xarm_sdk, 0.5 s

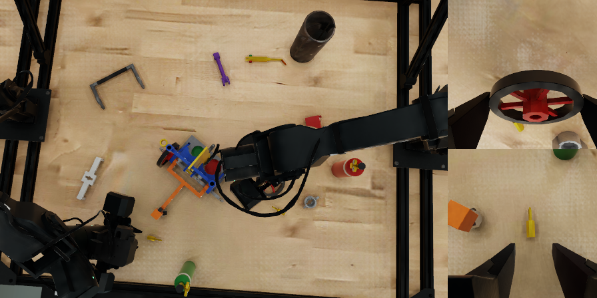R 270 -165 47, 7 49 -87, 99 -16 -1, 29. L 124 124 46, 21 5 -98, -65 75 -10, 68. Camera 148 21 756, -12 -1 -99, -7 100 0
right.set_servo_cartesian([270.5, -165.5, 46.9, -179.1, -29.6, 80.4])
right.set_gripper_position(314)
left.set_servo_cartesian([123.8, 123.5, 46.0, -174.0, 11.2, -138.2])
left.set_gripper_position(727)

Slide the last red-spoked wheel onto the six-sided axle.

right.set_servo_cartesian([270.5, -165.5, 46.9, -179.1, -29.6, 80.3])
right.set_gripper_position(305)
left.set_servo_cartesian([142.7, 108.4, 61.0, -167.8, -9.6, -140.3])
left.set_gripper_position(291)
